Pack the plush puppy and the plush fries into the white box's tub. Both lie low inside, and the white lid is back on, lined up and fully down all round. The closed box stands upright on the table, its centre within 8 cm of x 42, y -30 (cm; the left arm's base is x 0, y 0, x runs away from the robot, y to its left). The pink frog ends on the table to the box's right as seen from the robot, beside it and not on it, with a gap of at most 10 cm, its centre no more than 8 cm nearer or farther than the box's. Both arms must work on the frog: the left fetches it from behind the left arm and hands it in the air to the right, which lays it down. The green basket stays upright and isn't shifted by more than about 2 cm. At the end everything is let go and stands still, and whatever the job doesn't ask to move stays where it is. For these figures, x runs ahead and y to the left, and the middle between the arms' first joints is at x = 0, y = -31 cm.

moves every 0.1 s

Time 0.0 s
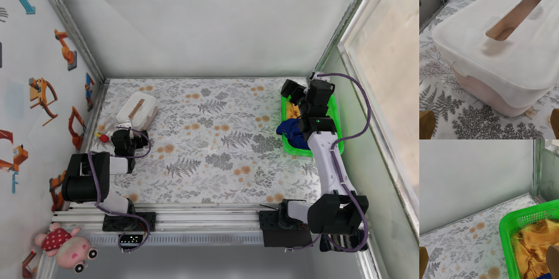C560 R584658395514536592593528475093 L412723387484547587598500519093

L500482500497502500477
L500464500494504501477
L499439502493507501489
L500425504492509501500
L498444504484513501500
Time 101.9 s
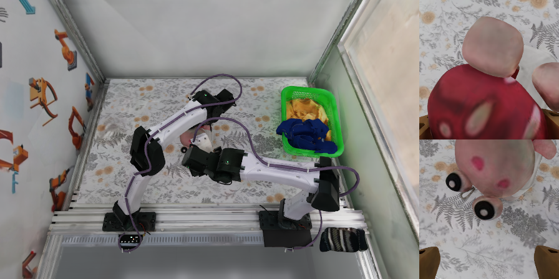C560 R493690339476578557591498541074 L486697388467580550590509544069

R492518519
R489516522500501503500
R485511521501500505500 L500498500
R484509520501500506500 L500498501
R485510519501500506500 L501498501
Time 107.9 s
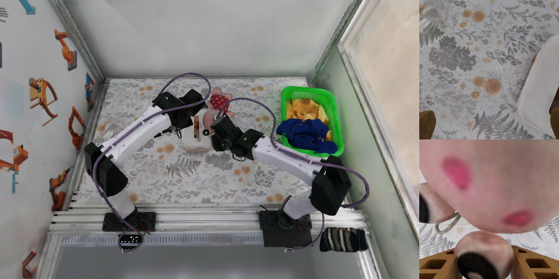C560 R510699364475579556595508531034 L461682371467583546589510545093

R532506490487486502490 L500501515505502501500
R525505489489487501490 L500501515505501501500
R520511486489486502490 L499501515505501501500
R518519485488484503490 L500499514505501501500
R521523486487485504490 L499499512504500501500
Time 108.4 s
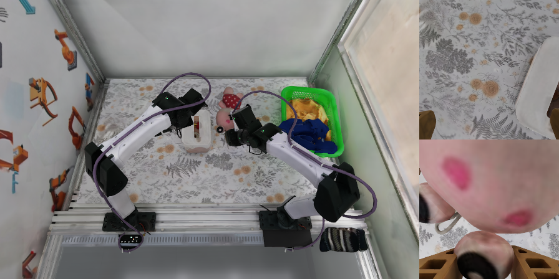C560 R525701368473583549594512531034 L461682372468582548589509544093

R514532487490487504490 L499498509503500501500
R500538483492486504490 L499499505
R489536483495485505490 L499500503
R484533488497487506490
R482531495500489507490
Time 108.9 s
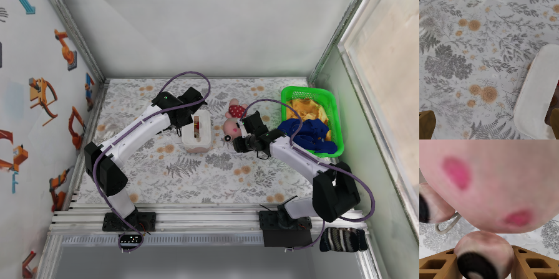C560 R532714366473587542593513533034 L461682374468580550590509544093

R483532496499490507490
R484526495498491506490 L500502500
R485520495499491506490
R485517495499491506490
R486519493498491506490 L501502499
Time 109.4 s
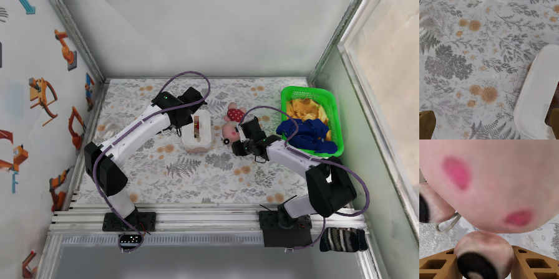C560 R531722366472586543593513534034 L461681374468580550589509544093

R487518492497491505490 L501502499
R487516491497491505490
R486514492497491505490
R487515491497491505490
R487517490496491505490
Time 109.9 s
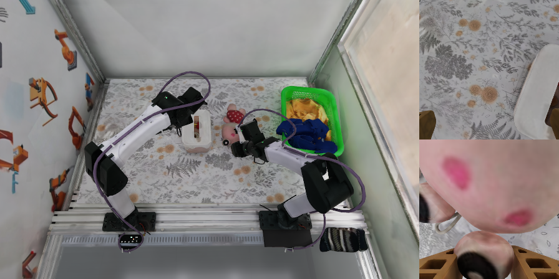C560 R531726367472585544593513534034 L461682374468580550589509544093

R488517489496491504490
R488514489496491504490
R488510489497491504490
R488508489497491505490
R489508489496491504490
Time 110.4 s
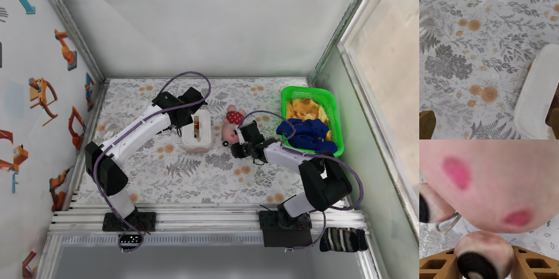C560 R531727367471585544593513534034 L461682374467580550589509544093

R489508488496491504490
R489508488496491504490
R490507489496492504490
R491505491496494503490
R493502495498496503490
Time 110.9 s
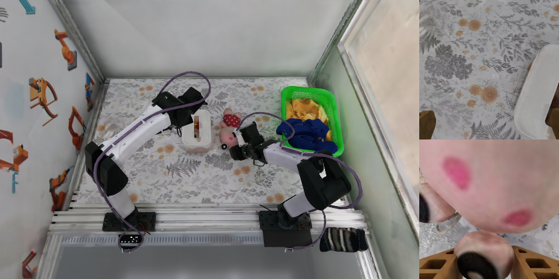C560 R529729365467586539590517539034 L461682374467580550589509544093

R495500497499498502490
R497499499
hold
hold
hold
hold
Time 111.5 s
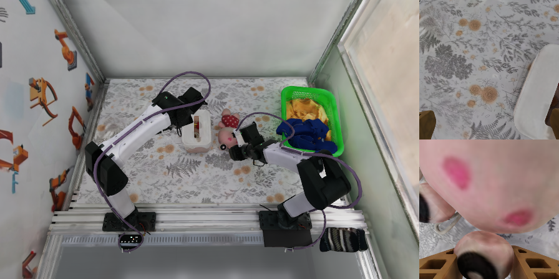C560 R528729364465585538589518541034 L461682374467580550589509544093

R501500500500501500533
R501500500500501500533
R501500500500501500527
hold
hold
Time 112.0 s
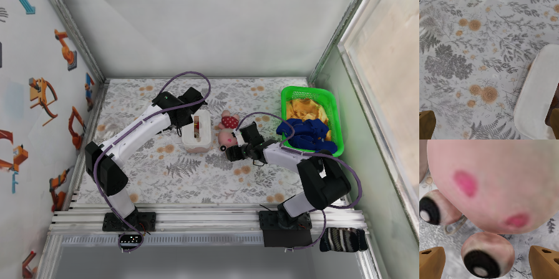C560 R528729365465585539589518541066 L461682374467580550589509544093

R501501499
R505491494
R510481489
R513471485
R515466481
R516461482497500498500
R514455484496500498500
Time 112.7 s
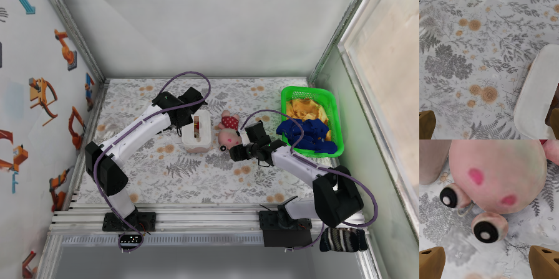C560 R531718361465584541590518540066 L461682374467580550589509544093

R511450487497499498500
R510450486497498499500
R509468486496498498500
R508484487496498498500
R506496488496498498500
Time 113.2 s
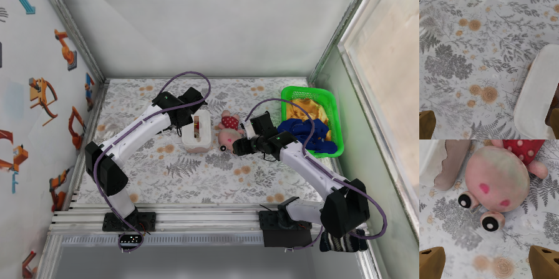C560 R533705359465584541590518540066 L461682374467580550589509544093

R504496491497498499500
R503494494
R502493495
R501492497
R500492499
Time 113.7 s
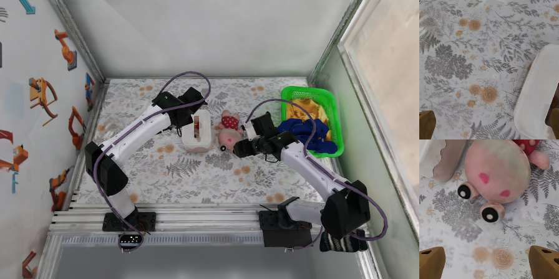C560 R534705357465586538590518541066 L461682374467580550589509544093

R499494500
R500498500
hold
hold
hold
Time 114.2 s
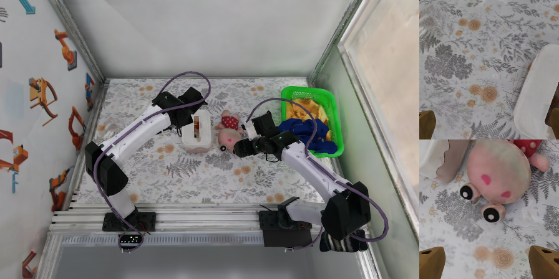C560 R534704357465585538589519541066 L461682374468581550589509544093

hold
hold
hold
hold
hold
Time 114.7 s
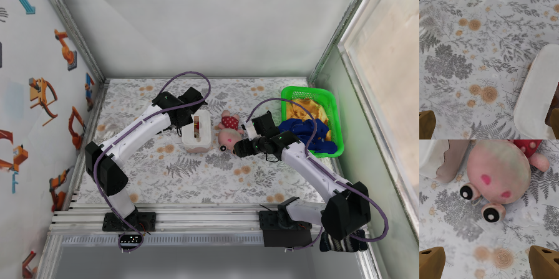C560 R534704357465585538589519541066 L461682374468581550589509544093

hold
hold
hold
hold
hold
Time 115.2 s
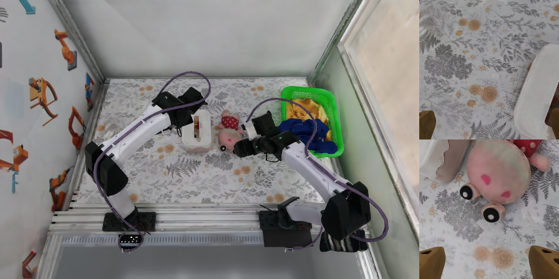C560 R534704357465585538589519541066 L461682374468581550589509544093

done
